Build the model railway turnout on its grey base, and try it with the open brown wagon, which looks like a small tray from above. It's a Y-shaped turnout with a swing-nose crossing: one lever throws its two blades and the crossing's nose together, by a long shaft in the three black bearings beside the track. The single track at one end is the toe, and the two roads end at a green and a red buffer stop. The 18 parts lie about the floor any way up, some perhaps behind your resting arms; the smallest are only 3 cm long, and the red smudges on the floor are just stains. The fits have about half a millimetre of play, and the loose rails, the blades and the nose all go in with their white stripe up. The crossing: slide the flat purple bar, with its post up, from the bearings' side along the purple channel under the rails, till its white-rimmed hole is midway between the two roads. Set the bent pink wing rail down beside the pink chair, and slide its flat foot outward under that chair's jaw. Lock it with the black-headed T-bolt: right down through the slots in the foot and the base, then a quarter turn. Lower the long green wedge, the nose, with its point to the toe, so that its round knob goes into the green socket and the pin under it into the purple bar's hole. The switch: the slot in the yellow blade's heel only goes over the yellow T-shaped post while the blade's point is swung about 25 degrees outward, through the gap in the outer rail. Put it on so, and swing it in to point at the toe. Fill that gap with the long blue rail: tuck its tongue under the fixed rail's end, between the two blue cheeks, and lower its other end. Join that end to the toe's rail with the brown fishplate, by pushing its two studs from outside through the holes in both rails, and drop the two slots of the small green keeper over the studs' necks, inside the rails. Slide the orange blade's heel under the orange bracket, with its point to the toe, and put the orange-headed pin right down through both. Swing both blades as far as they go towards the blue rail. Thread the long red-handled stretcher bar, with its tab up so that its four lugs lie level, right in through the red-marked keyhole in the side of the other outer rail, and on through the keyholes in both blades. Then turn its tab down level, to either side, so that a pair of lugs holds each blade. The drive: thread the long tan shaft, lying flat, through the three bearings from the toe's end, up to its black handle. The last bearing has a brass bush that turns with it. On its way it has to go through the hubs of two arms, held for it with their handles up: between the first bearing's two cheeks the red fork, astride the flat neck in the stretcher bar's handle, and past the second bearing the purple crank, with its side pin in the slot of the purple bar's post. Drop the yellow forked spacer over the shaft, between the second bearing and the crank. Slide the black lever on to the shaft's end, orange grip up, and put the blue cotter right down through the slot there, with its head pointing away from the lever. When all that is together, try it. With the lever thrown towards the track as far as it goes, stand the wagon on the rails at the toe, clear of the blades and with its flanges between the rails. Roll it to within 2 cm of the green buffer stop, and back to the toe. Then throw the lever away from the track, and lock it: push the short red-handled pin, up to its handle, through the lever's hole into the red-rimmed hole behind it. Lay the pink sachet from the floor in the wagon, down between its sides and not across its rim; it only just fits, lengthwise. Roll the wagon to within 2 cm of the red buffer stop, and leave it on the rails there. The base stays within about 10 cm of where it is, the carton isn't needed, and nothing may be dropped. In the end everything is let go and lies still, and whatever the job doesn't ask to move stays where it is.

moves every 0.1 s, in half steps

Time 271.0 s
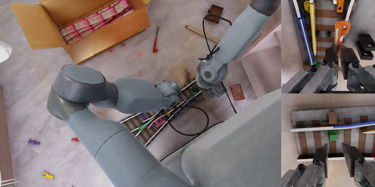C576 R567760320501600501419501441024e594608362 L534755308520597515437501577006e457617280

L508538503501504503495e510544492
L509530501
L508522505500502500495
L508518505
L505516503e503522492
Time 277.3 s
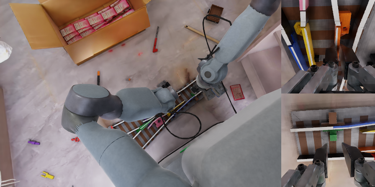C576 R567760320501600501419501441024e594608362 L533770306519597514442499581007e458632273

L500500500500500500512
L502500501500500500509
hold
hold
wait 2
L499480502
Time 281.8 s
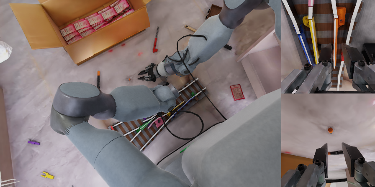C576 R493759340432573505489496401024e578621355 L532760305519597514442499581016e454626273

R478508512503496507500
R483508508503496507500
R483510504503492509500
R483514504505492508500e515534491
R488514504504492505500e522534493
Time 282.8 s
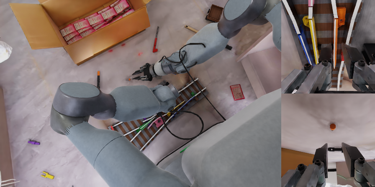C576 R486763342424565500501501400024e583633351 L532760305519597514442499581016e454626273

R498502503
hold
hold
hold
hold
R496514499
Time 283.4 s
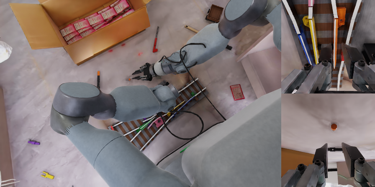C576 R486764342424565501500501400024e584634350 L532760305519597514442499581016e454626273

R491528499499502502500
R492522497
R494520498
R491520499e510528485
R491520499e514532483
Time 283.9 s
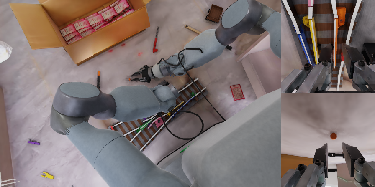C576 R484770341423564500500501400024e583640347 L532760305519597514442499581016e454626273

R494514501
R497510505
R492512502
R492508497
R491508499e509518489
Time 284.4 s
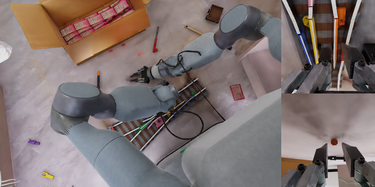C576 R483772341423564501500501400024e583644344 L532760305519597514442499581016e454626273

R492510502e509520487
R495508504
R498504503
R497500498
R498500496
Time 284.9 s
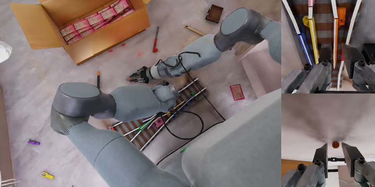C576 R482774342423564501499501400024e584646343 L532760305519597514442499581016e454626273

hold
R497500498500500500476
R498500499500500500476
R500500500500500500485
R499500502500502500491
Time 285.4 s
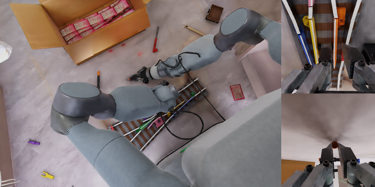C576 R482774342423564501499501400010e584646343 L532760305519597514442499581016e454626272

R499500502500502500491
R500500500500500500491
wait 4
R504486498494506491491 L477492485
R505474496488512485491 L451484468
R502466494488514485491 L442484460
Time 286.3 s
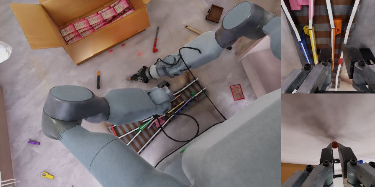C576 R483772342428570502493496400010e585642346 L525758302518597514442499581016e449622269

R504466491488514485491 L446482458e469454482
R509468487487514484491 L445480460e469450482
R509470487488514485491 L442482460
R511472483488514485491 L443484458
R516474479487514484491 L443482458
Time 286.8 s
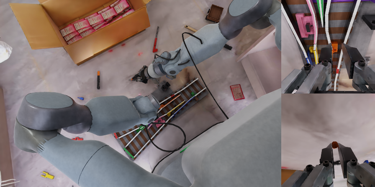C576 R486766338440580503479488403010e587635351 L512754293519597514442499581016e441613263

R516474482488512485491 L444482461
R522474476488514482491 L469490478
R531474467484520477491 L490498489
R535474461482520476491 L502500497
R536476459482520476491
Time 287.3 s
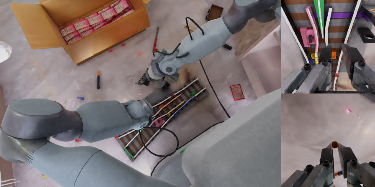C576 R495761331458591499460481410010e589630354 L506752289519597514442499581016e438608258

R541482460483520475491
R540484457483520475491
R543486456482520476491
R544488457482520476491
R546492458483520475491
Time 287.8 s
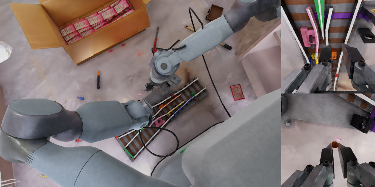C576 R507759321479597490439479423010e589630354 L506752289519597514442499581016e438608258

R544496457483520475491 Le503494509
R543498456482520476491 Le503494509
R542500458482520476491
R539502466483520475491
R531504470486518477491e484506495
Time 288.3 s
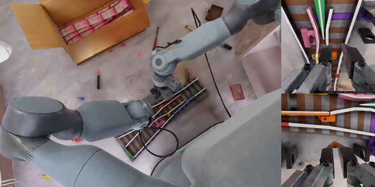C576 R518758310498597476422484439010e589632353 L506752289519597514442499581016e438608259

R518504483492512487491
R519504489493510486491
R522506488490514482491
R516506487491512485491
R509504494494508491491
